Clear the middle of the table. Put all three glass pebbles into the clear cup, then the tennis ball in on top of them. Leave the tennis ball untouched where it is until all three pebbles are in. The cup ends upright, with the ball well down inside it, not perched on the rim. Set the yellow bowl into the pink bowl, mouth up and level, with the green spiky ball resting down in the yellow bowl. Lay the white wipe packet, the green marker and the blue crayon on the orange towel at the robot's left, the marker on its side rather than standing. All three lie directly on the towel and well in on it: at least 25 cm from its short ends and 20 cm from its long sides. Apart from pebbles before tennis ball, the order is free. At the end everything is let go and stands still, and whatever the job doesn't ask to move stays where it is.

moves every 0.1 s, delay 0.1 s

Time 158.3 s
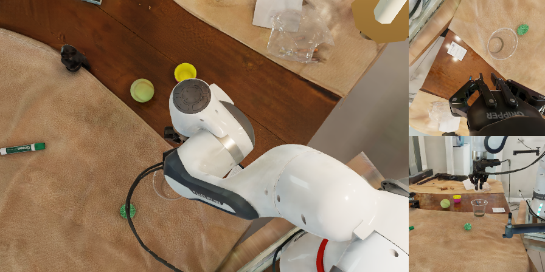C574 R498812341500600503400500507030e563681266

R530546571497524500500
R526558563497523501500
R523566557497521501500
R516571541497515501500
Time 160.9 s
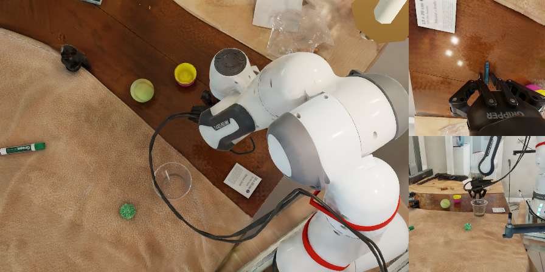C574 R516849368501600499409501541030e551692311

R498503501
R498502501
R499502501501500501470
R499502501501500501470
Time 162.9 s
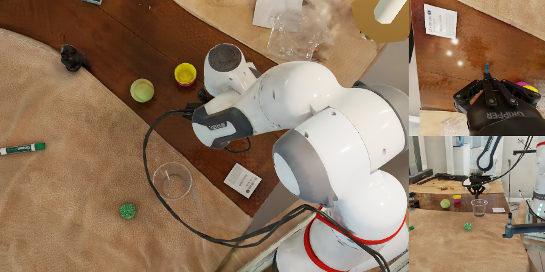C574 R511838367501600500409501540007e553688302

R447431452500487501493
R439449446499485500493
R434462446499485500493
R430473447498486500493
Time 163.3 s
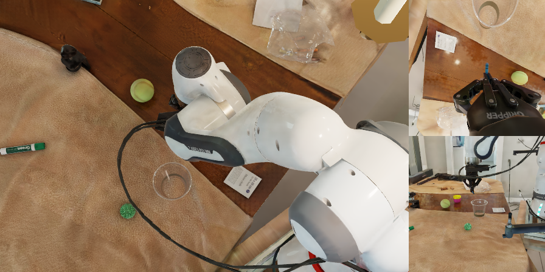C574 R494820356500600502404500528007e555683285

R427480448497486500493
R426486448497485500493
R424492449497485500493
R423498450497485499493
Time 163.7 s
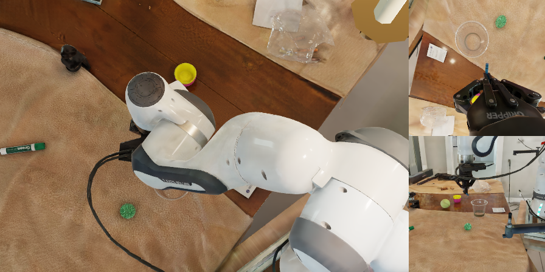C574 R469814339499600502401498510007e550683283

R422502452497484498493
R421507453497484498493
R420511453497484498493
R420517454497485498493
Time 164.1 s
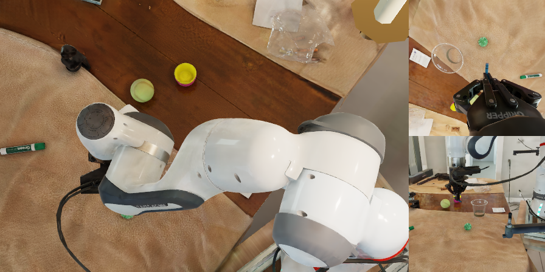C574 R446816324498600502400498493007e541687289

R419522454497486497493
R423531456497487497493
R426539457498488498493
R441551465498490498493
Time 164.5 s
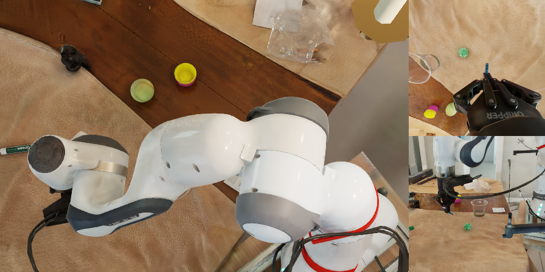C574 R424824310498600501402498479007e526696297

R454561473499492498493
R472558484499495498493
R483551492
R491534498
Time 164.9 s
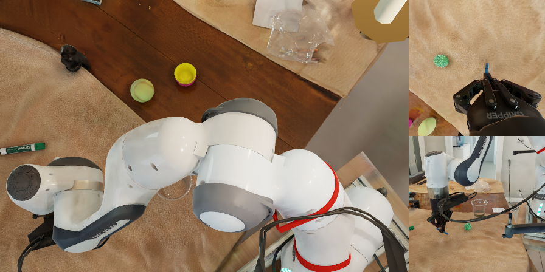C574 R416841303501600500404501473007e513707301

R495518501
R495503501
R495497500
R495497500
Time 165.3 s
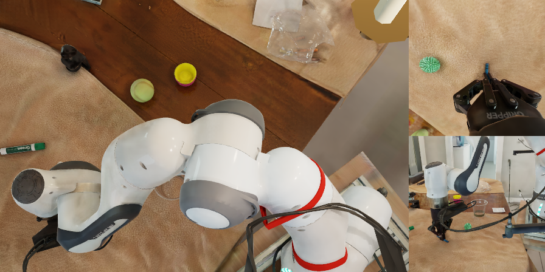C574 R415849303501600499404501472007e509712303

R496497500
R496497500
R497497500
R498497500
R499497500
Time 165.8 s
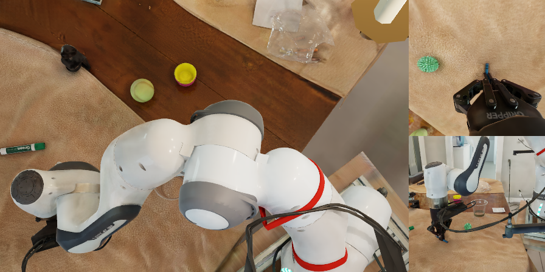C574 R414849303500600500404500472007e509713302

R500497500
R501498499
R501498499
R502498499
R502498499
R502498500
R502498500
R502498500
R502498500
R502498500500500500515
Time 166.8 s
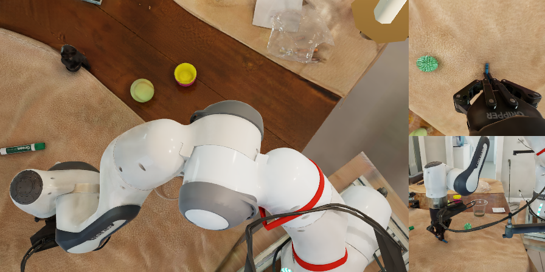C574 R414849303500600500404500472007e509713302

R502498500500500500515
R502498500500500500515
R502498500500500500506
R502499500
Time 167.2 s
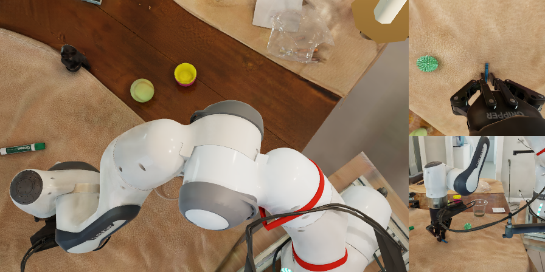C574 R414848303500600500404500472022e509713302

R502499499
R502500499
R502500499
R502500499
R502500499
hold
R507490499
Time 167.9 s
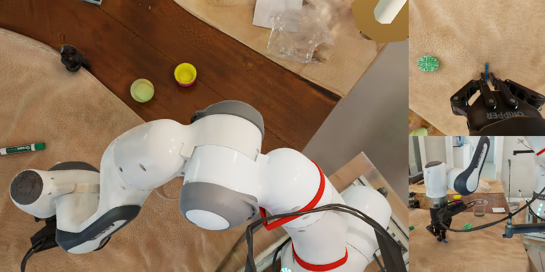C574 R414848303500600500404500472023e509712302

R513481499
R531467499500493500500
R548456498499486500500
R571459498499467499536
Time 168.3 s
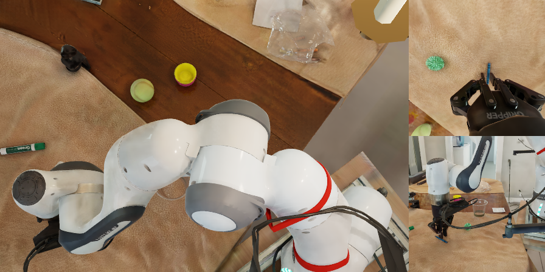C574 R418844302500600501405500469023e513708301

R587465499499452500536
R592477501500448500533
R589486503500451501523
R562497504500467502514
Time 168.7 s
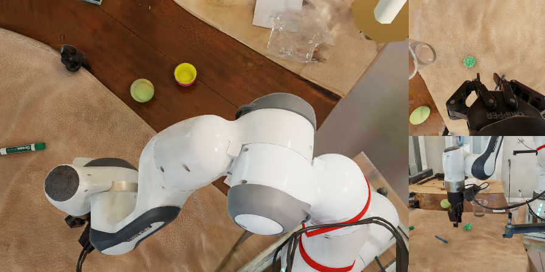C574 R443835302502600499429501429055e529694297

R536504504500480503500
R512503502500490503500
R498501500499494503500
R491498501499496503500
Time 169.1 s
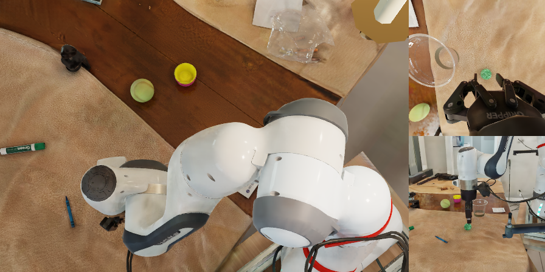C574 R455837303503600501440502420059e536690294

R488497502499496504500
R488496502499496504500
R488497502499497504500
R491497502499498503500
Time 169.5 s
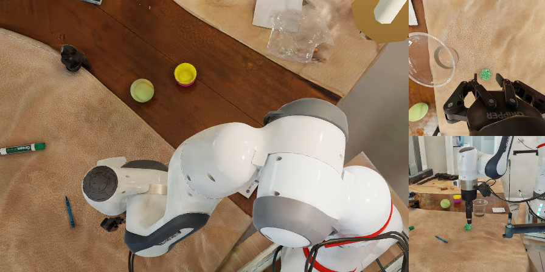C574 R454836303502600500441502419059e536690294

R493498501
R495499500
R496499498
R497500498
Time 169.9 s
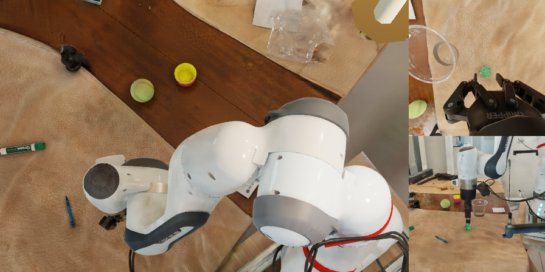C574 R453836303500600500443500418059e536690294

R498500498
hold
hold
hold
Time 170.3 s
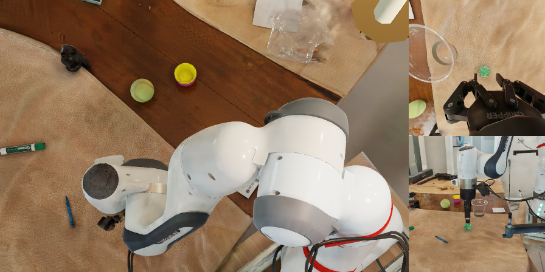C574 R452836303499600500442500418059e536690294

hold
R499507499
R497513498
R497524498
R497533500
R498533502
R499529502
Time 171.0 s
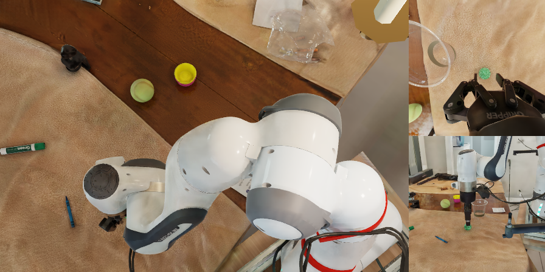C574 R453841303500600499443499418059e533692298

R498519502
R497510502
R496505501
R497503501503501500500
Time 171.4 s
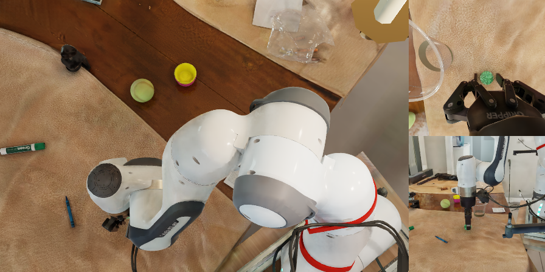C574 R453846303501600497443498418059e530695301

R498503501503501500460
R499503502503501500460
R499503501502501500460
R499502501501501500460
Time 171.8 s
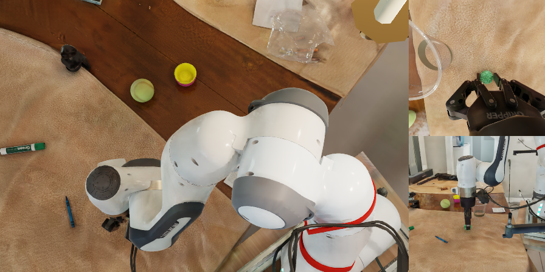C574 R452846303501600499443499418040e530695300

R499501501501501500465
R499501501500500500472
R499501500500500500472
R499500500500500500472
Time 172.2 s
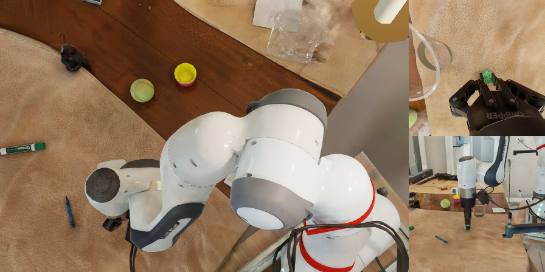C574 R452846303501600500442500418029e530695300

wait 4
R505492501
R510484502
R514461506
R517439509
R523422521
R529414531503498499490
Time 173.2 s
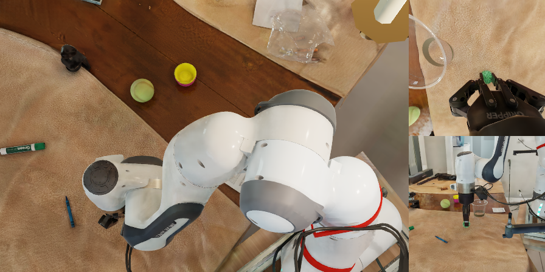C574 R451838304499600497441497419029e534692297

R536426546503498498490
R540440556503498498490
R542464566502498498490
R540483571
